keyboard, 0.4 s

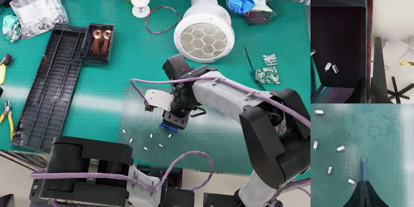R 39 784 295, -30 95 -5, 28 14 95, 0. L -11 894 92, -3 99 13, -10 12 -99, 4. Camera 840, 0 91 41, 100 0 0

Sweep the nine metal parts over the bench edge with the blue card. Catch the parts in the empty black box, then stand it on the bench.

R> f4 w1 x1 L> a2 x4
